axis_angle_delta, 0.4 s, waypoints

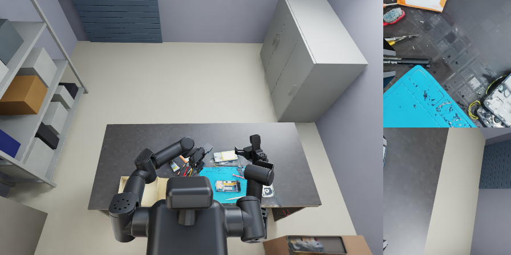R 464 -323 219, 79 23 -57, 29 -96 1, 107. L 376 -51 42, -1 -1 -100, -65 -76 2, 20. Camera -127 -1 1329, 54 -1 -84, 0 -100 2

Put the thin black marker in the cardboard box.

left position: 0.2 0.1 -2.7; rotation: 0.57 -0.58 -0.58 1.5; gripper: 2.0
